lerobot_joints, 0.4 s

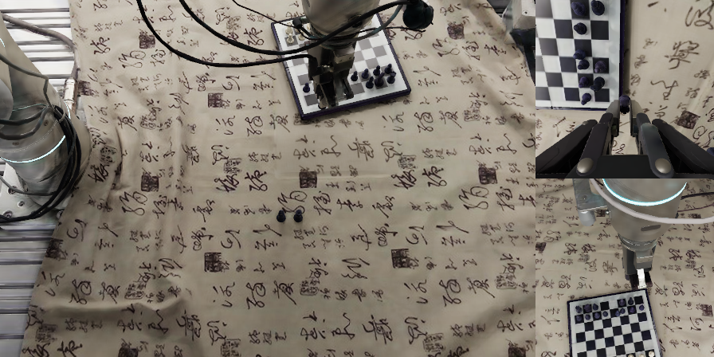R joints 17 -16 7 134 -4 60 12, 449 92 73, 1 0 -100, 27 -96 0, 10. Camera 357 -353 836, -1 37 -93, 100 -1 -1
{"j1.pos": 17.5, "j2.pos": -16.2, "j3.pos": 7.4, "j4.pos": 134.4, "j5.pos": -4.1, "j6.pos": 60.4, "j7.pos": 11.7, "grip.pos": 10}

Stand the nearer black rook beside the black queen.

{"j1.pos": -4.9, "j2.pos": -19.6, "j3.pos": 6.8, "j4.pos": 137.8, "j5.pos": -6.5, "j6.pos": 66.7, "j7.pos": -7.6, "grip.pos": 0}
